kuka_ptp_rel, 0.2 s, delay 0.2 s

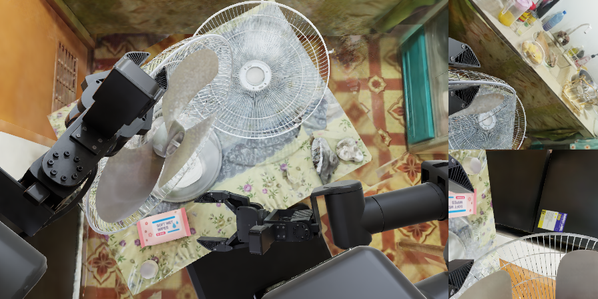R joints -18 -46 75 -137 -14 27 -7, 232 131 212, 34 87 -36, 93 -28 22, 87. L joints 54 117 95 -127 103 61 6, 458 93 553, 61 -51 -61, -79 -49 -38, 26. Camera 231 61 1047, 15 -6 -99, -35 -94 0

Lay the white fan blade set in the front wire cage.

R: PTP_REL {A1 -0.21, A2 -1.95, A3 -0.16, A4 1.02, A5 8.65, A6 -5.97, A7 -6.11}
R: GRIP(87.1)
L: GRIP(0.0)
